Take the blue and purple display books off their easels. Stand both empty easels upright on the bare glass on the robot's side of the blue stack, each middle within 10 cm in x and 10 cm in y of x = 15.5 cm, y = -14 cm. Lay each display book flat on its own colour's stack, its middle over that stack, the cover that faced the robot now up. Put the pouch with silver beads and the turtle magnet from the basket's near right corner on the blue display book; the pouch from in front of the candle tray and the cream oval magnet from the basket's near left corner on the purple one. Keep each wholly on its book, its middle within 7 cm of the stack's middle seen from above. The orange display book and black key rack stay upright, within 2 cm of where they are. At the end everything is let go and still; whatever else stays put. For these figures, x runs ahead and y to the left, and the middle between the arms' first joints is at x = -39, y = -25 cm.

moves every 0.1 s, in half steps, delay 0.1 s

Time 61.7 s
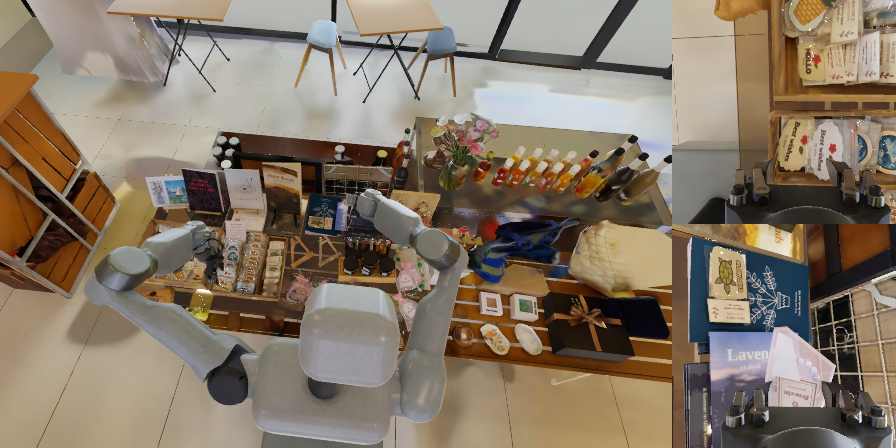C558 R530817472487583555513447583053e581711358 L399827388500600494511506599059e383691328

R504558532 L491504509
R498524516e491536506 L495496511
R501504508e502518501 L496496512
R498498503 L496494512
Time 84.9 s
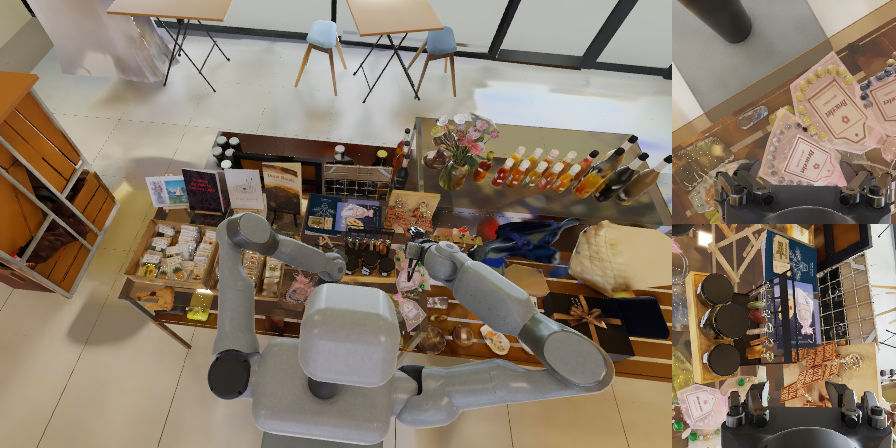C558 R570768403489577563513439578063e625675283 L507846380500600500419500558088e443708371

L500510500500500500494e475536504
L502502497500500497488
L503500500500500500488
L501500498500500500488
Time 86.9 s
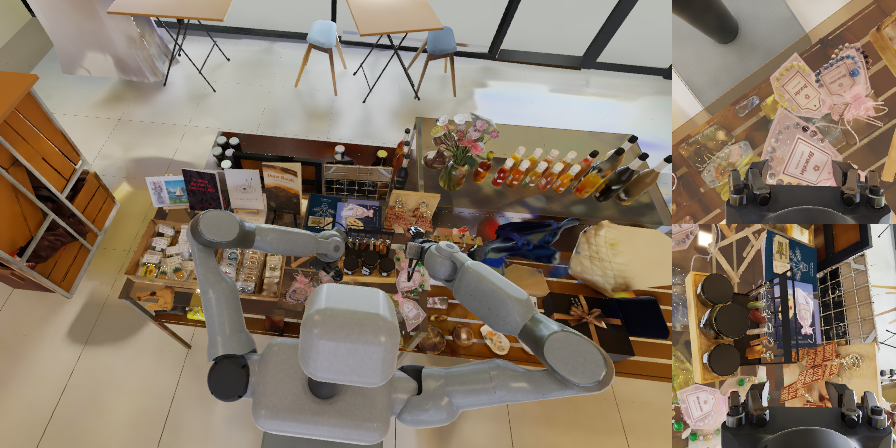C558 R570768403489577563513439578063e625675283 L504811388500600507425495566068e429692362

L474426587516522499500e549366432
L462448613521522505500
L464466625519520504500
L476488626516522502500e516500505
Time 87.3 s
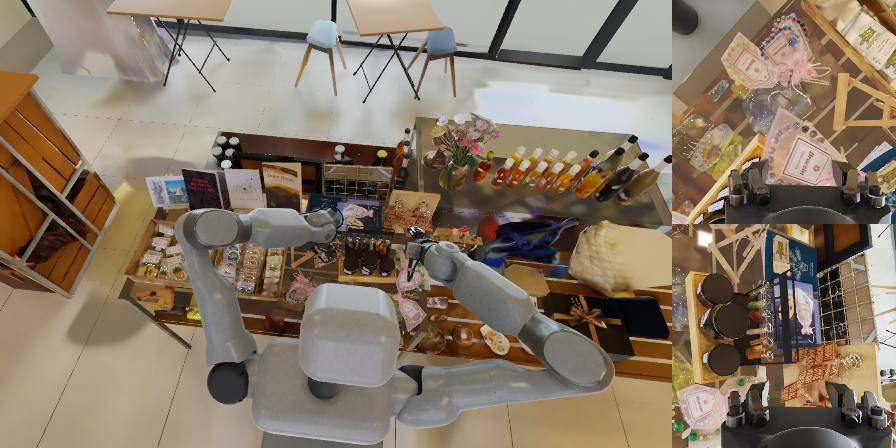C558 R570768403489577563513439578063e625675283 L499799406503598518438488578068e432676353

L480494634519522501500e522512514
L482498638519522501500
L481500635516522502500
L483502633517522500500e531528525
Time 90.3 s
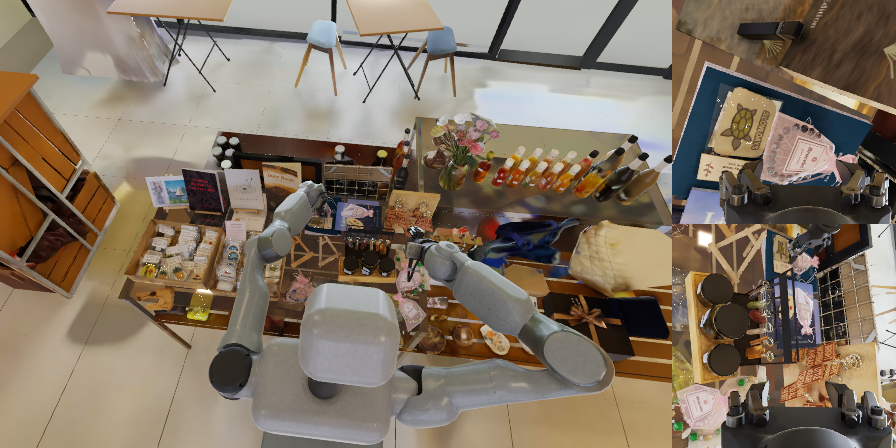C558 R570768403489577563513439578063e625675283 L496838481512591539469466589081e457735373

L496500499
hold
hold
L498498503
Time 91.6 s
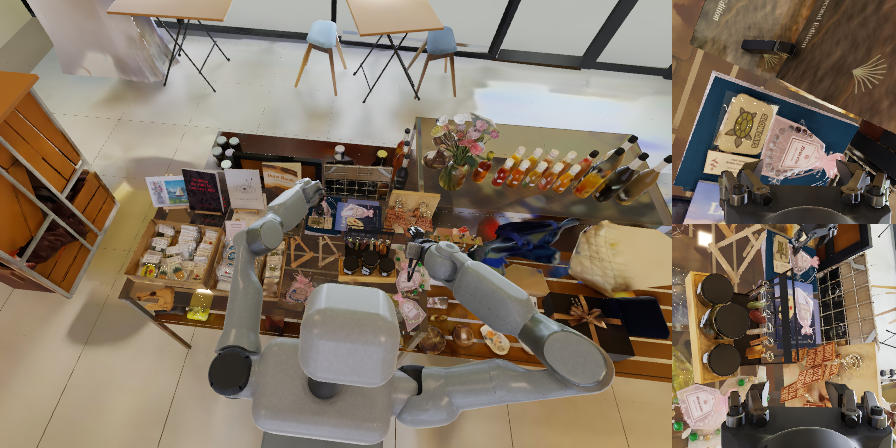C558 R570768403489577563513439578063e625675283 L493828477511591539468466588081e450723373

L532410446
L550410438e470420480
L560410435e481424479
L565414438
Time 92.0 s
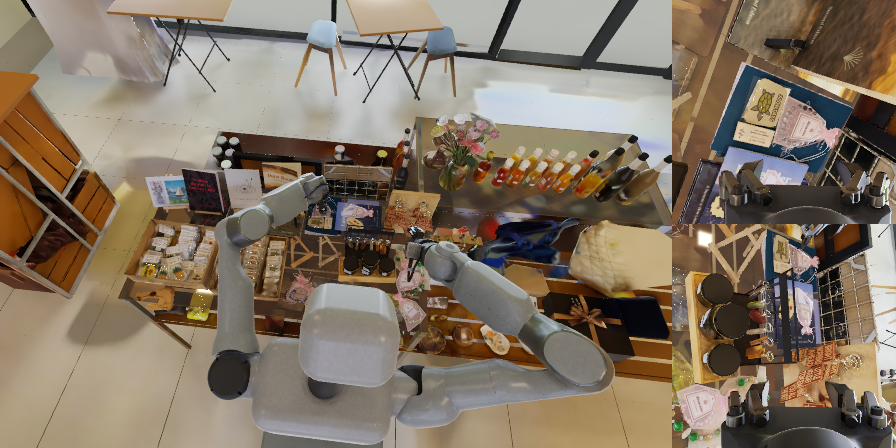C558 R570768403489577563513439578063e625675283 L498810467511591539468466588081e443705370

L561418440
L543440457
L531460471
L513486485e513478492
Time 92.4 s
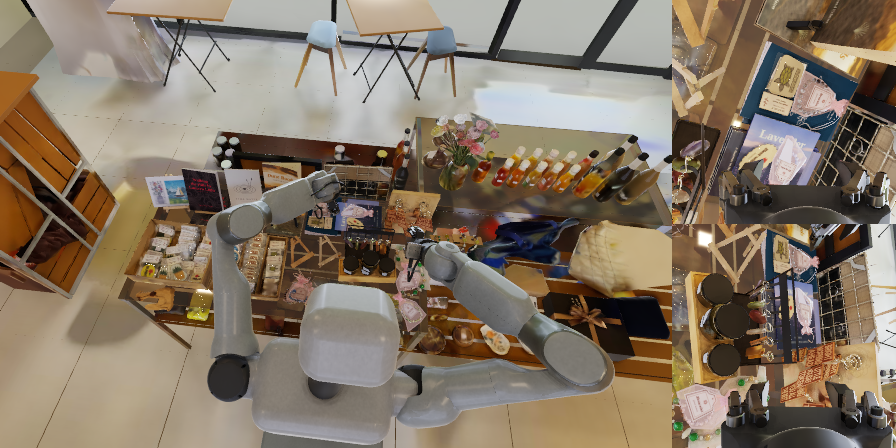C558 R570768403489577563513439578063e625675283 L508796458512591539468466589081e442694366

L509496494e514486495
hold
hold
hold
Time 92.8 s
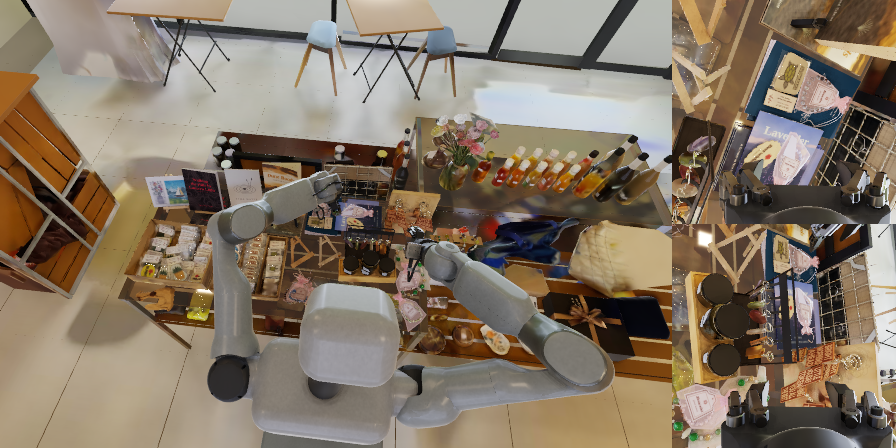C558 R570768403489577563513439578063e625675283 L509795456512591539469466589081e444692365

hold
hold
hold
hold
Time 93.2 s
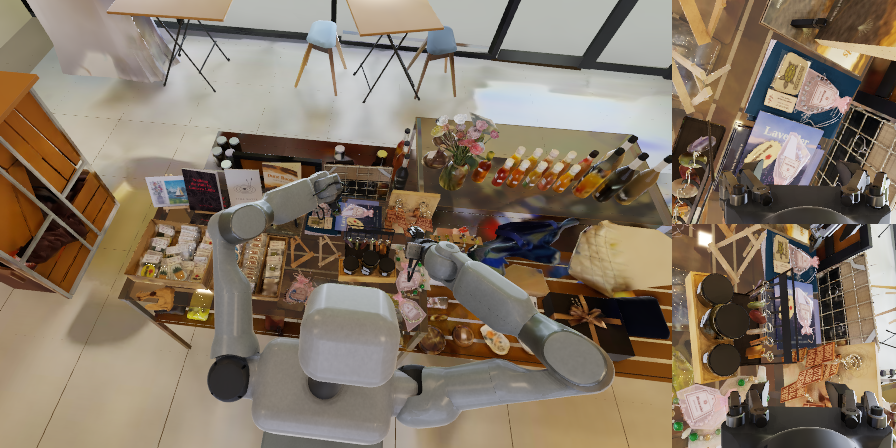C558 R570768403489577563513439578063e625675283 L509795456512591539469466589081e444692365

hold
hold
hold
hold
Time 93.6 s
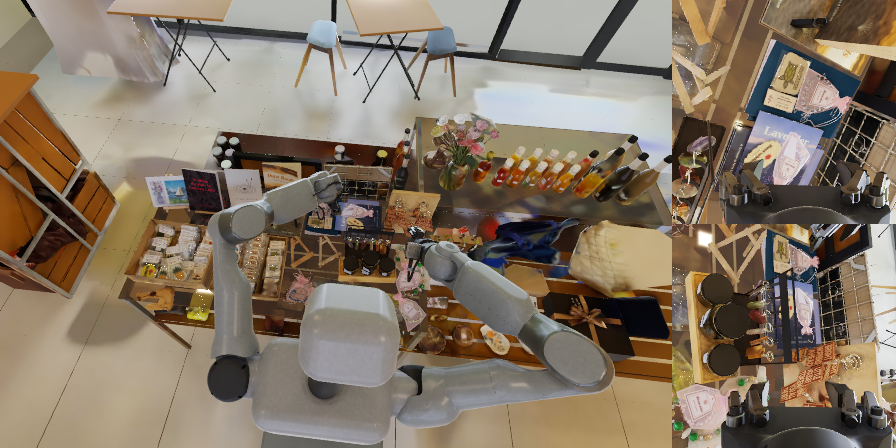C558 R570768403489577563513439578063e625675283 L509795457512591539469466589081e444692365

hold
hold
hold
hold
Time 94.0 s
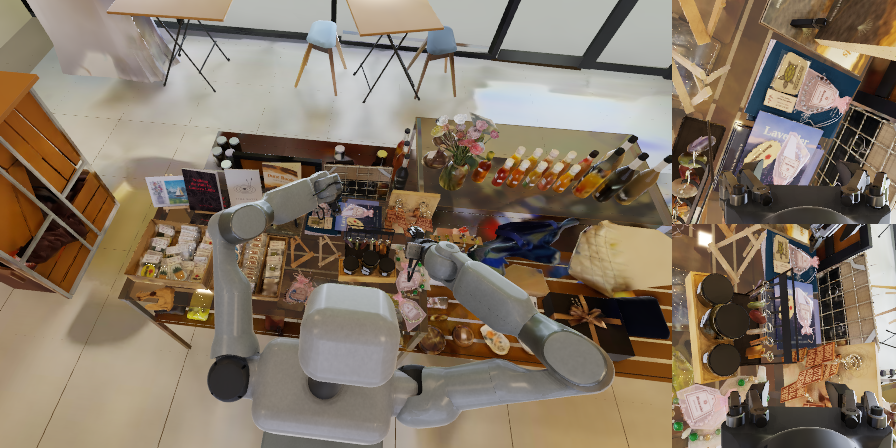C558 R570768403489577563513439578063e625675283 L509795457512591539469466589081e444692365

done
